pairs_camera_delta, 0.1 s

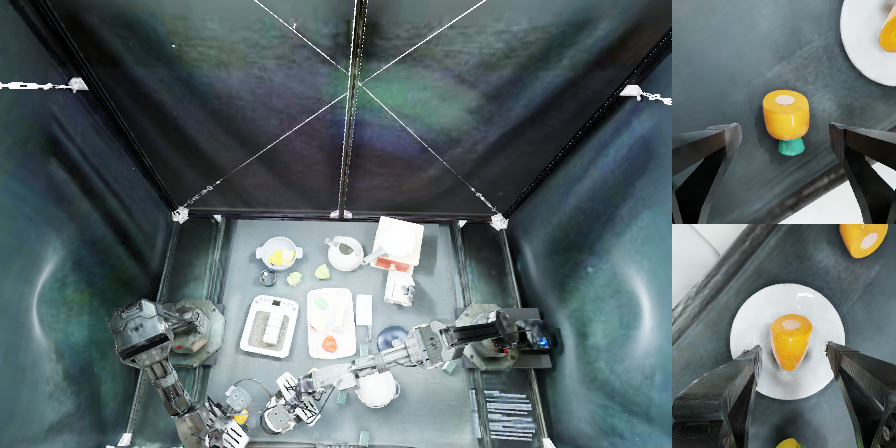R -149 537 1096, -51 63 58, -64 -73 23, 47. L -283 554 1075, 16 22 96, 83 49 -25, 60. Camera 1259, 3 -45 -89

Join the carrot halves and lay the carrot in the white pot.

R: position x=-2 y=+7 z=+9 rotation rx=+0.1 ry=+0.4 rz=-0.3 grip=+1 | L: position x=+4 y=+0 z=+16 rotation rx=+0.8 ry=-0.3 rz=+0.2 grip=-1
